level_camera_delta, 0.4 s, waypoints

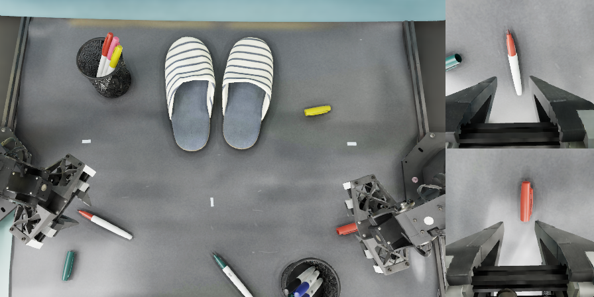R 238 719 70, -2 99 10, 30 10 -95, 32. L -264 715 92, 18 98 -11, 54 0 84, 32. Camera 784, -1 96 28, 100 1 0

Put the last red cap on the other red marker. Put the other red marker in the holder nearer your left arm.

R510543499501502500501 L511548492500487500501
